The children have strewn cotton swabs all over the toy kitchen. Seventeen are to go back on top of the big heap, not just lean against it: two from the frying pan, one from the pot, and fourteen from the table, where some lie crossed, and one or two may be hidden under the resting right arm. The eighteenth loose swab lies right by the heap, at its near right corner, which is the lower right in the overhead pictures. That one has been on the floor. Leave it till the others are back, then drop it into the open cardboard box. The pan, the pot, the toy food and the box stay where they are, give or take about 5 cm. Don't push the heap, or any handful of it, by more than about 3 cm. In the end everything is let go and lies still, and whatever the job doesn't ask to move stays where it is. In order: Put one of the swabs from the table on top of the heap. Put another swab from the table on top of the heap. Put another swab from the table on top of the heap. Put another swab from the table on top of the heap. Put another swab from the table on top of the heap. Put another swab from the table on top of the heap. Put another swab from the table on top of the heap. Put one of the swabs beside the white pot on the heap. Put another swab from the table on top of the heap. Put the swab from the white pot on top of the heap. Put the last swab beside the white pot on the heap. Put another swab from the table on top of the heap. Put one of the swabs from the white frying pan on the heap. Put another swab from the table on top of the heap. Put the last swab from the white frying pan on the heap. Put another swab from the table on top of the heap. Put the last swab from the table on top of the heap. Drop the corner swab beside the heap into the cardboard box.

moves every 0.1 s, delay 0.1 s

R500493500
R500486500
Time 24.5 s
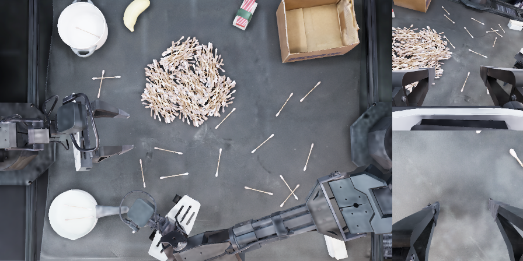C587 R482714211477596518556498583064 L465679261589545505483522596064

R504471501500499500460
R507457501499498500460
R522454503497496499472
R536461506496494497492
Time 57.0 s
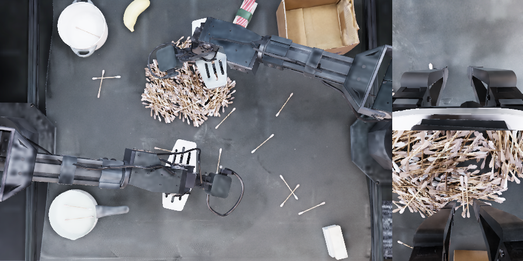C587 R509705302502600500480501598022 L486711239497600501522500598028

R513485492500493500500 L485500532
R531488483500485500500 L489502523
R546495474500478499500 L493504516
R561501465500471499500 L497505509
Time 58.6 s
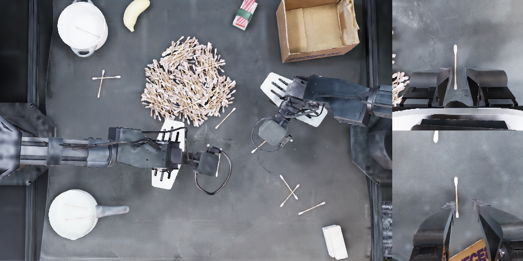C587 R553711279497600502419496559022 L481714250500600500520500598008

R509514495498498495500 L498501497
R509513495498498495500 L498500497
R508512495498498495500 L498501497
R506509496499499496500 L498494497
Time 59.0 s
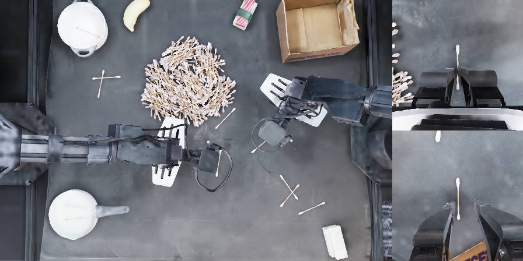C587 R554712279499600501419498558022 L481714250500600500519500598001

R504506497 L498487497
R503503498 L499472502500499500500
R502502499 L502457506500497498500
L502458524500491497500
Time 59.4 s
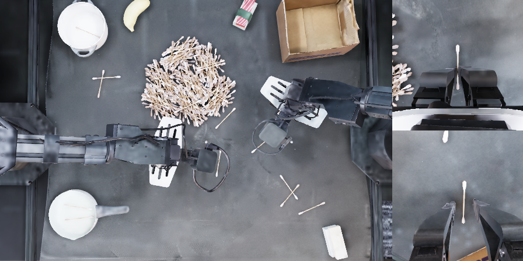C587 R555714278501600500418501557022 L479710250496600500519501598001

L501466540500485497500
L498482557500479497500
L497492565500476497500
L496502555501479497500
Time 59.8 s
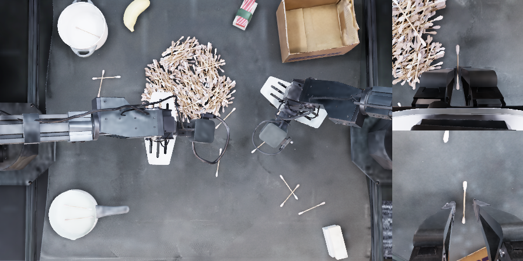C587 R555714278502600501418501557022 L477702265497600499501501600001

L495508543500483498500
L498507523500491499500
L499505510500495500500
L500502502
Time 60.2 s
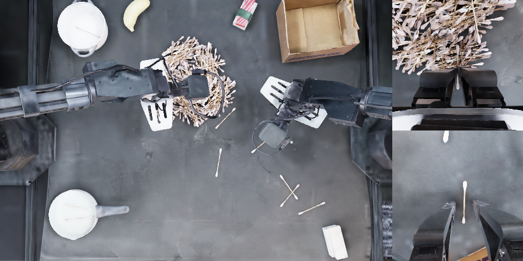C587 R555714278502600501418501557022 L476704280499600499483500599001

hold
hold
hold
hold
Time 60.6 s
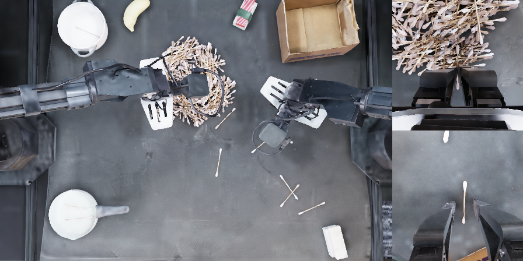C587 R555714278502600501418501557022 L476705280499600499482500598001

hold
hold
hold
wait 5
R500500500499500500478 L501499500500501500528
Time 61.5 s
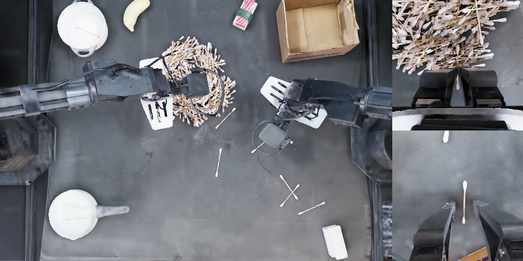C587 R555714278502600501418501557022 L476705280499600499481500598001

R500500500500500500478 L500498499500501500528
R500500501500500500490 L501497500500500500519
L500495500
R500499501 L497489502500496500500
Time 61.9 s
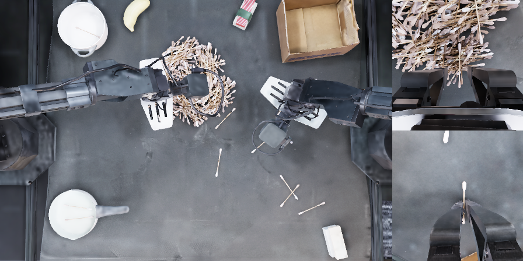C587 R555714278501600500418501557001 L475705280498600499481500598028

L494484505500491499500
R500492501 L484484510501480499500
R500485501 L474489515500470499500
R494469502500501501500 L463495522500461500500
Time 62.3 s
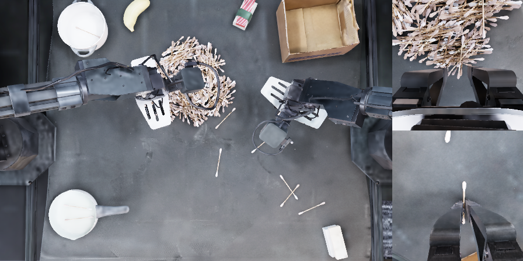C587 R556714277503600500418502557001 L472701280499600499466500594028

R485455504501503502500 L458497524500456499500
R467456505501509502500 L456498524500454499500
R453464507501514503500 L455499524500453500500
R434478508501520502500 L458503521500457500500
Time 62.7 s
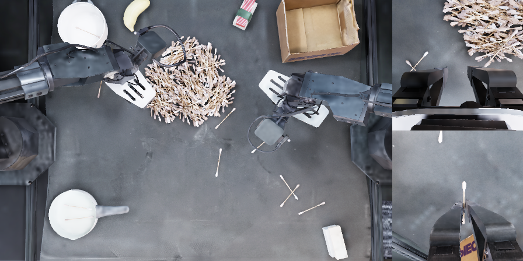C587 R550702278503600500423503563001 L458700287499600499422500563028

R423488509500524502500 L462506520500461500500
R421493509501523502500 L472516514500472500500
R424494508501522502500 L479525511500481501500
R442496506501516502500 L488525506500490501500
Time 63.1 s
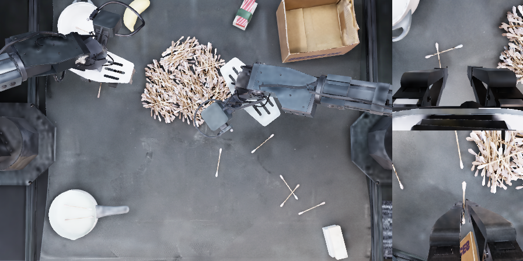C587 R526700281503600500444502583001 L446703293500600499403500524028

R457497505501511502500 L493522503499496501500
R474502503501506503500 L496514502
R485508502501503503500 L496508501
R490508501501501503500 L496505501
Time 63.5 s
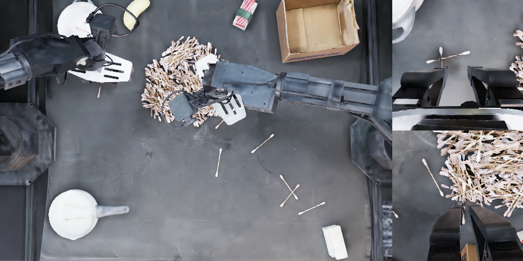C587 R515703282504600500455502589001 L445708294500600500402500519028

R493506500 L497504501
R495501500 L497503501
R496498499 L496503501
R497496499 L497502501
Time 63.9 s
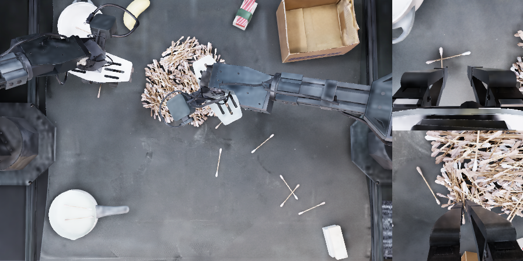C587 R513706283503600500455501590001 L445709294500600499402500518028

R497496499 L498501500
R497495500
R497495500
R498496499
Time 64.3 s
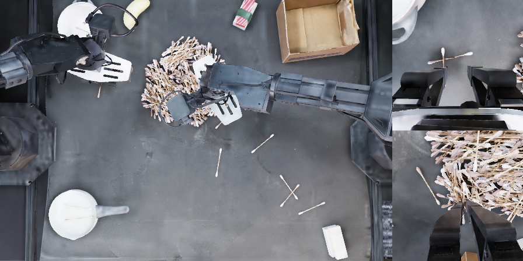C587 R513706283503600500456501590001 L444709294499600499402500518028

R498496499
R499496500
R498496501
R499496500
R499496501
R499496500
R499498500
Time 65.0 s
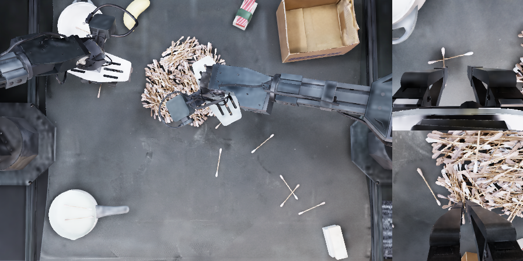C587 R513706282502600500456501590001 L444709294499600499402499518028

hold
hold
hold
R500499500500499500522 L498500499
R500498501500500500522 L495500497
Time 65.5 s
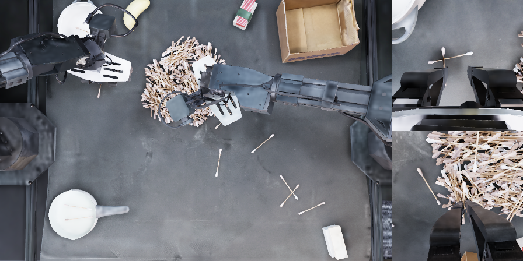C587 R513705282502600501456500590004 L444710294499600499402499518028

R500497500500499500516 L489502493
R500496500 L485503490
R504491495500495500500 L487505491
R507485490500490500500 L491506494
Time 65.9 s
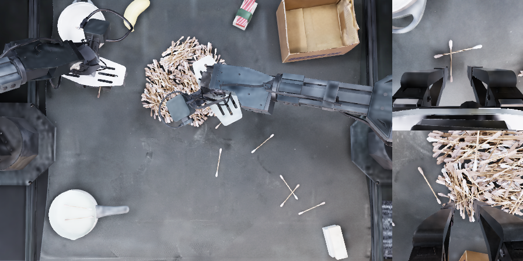C587 R513704282502600501455500589022 L440711291499600498402499518028

R517489476500479500500 L495508497
R527495465500470499500 L499508499
R535500453499461499500 L500507499
R540502448500456499500 L499505500
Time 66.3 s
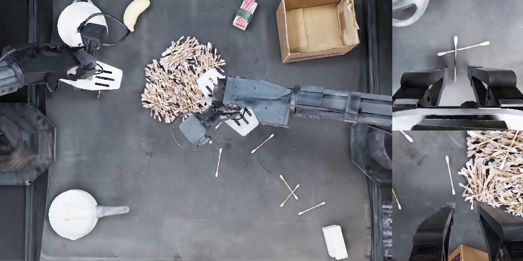C587 R519700274500600501432500574022 L438713290499600499402499518028

R543504445500454498500 L499503500
R544505444500453498500 L499502500
R545506445500453498500 L499502499
R545506446500453498500 L499501500
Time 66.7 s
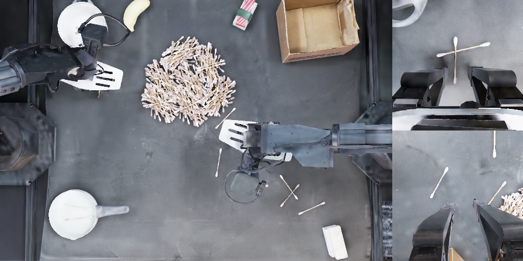C587 R533699255499600501403499525022 L438714290499600499402499518028

R545507446500453498500
R546509447501453497500
R541519454501459497500 L500500500501500500473
R536528462501465497500 L500501500501500500473
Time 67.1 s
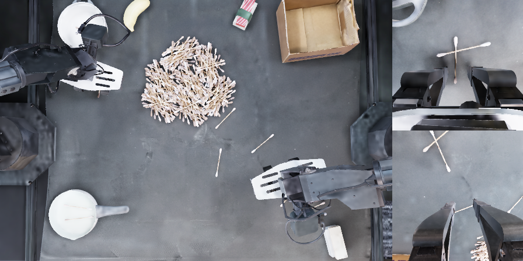C587 R547699235498600501405499468022 L438714290499600499402499518021

R525534476501477497500 L500500499500500500486
R518536486501485497500
R511534496502493496500
R509531501502496496500 L500499500
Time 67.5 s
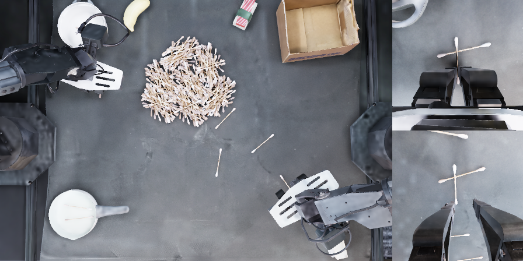C587 R554707226497600499418497443022 L438714290499600499402499518001

R507524503502498496500 L500493500
R507519503502499496500 L500486500
R508515503502499495500 L506470501501501499500
R509513503502499495500 L513458503501504498500
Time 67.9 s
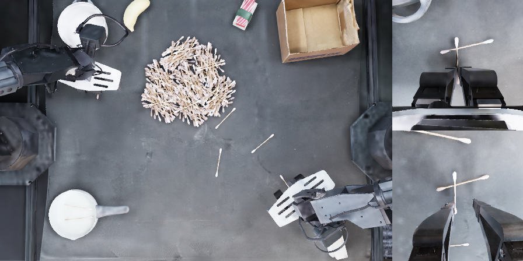C587 R554711226497600500418497442022 L437712289498600498402498518001

R509512503502499496500 L532460505501511498500
R508511504501499496500 L547468505501517498500
R508511503501499496500 L567480505501524498500
R507510503502499496500 L579489505501529499500
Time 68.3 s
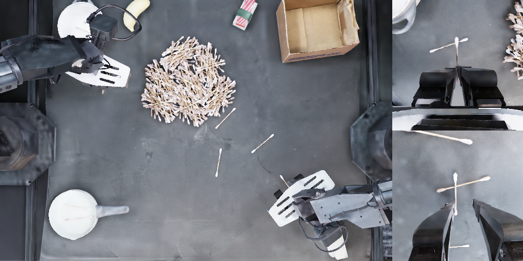C587 R554712226497600500419498442022 L447701291498600498405498531001

R506508503501500496500 L578493505501528498500
R504505502 L572494505501526498500
R502502502 L553496504501518498500
L538498503501512497500
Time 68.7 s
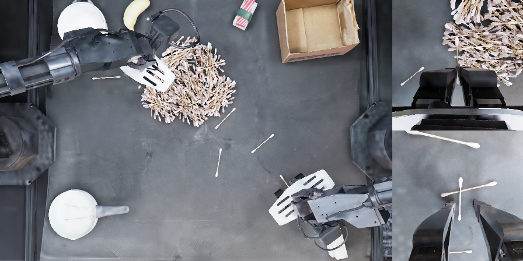C587 R556714226500600500419500441022 L470701293497600499420498560001

L523505502501507497500
L514510501501504497500
L510507501501502497500
L509504500501502497500
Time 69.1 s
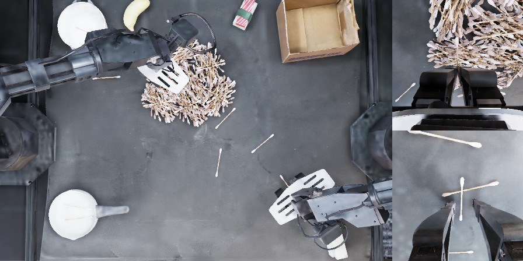C587 R556714226501600501419501441022 L476705294497600499424499565001

L506500499
L505497499
L504496498
L504496498
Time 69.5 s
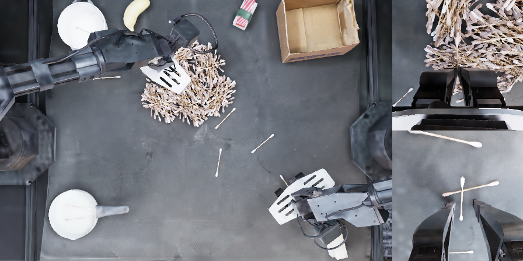C587 R556714227501600500419501441022 L477706294498600499424499566001

L504496498
L504496498
L503496499
L502496500
L502497500
L502497500
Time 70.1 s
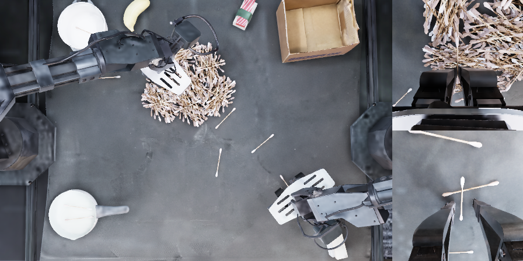C587 R556714227501600500419501441022 L477706294498600499425499566001

L502497500
L501497500
L501498501
hold
hold
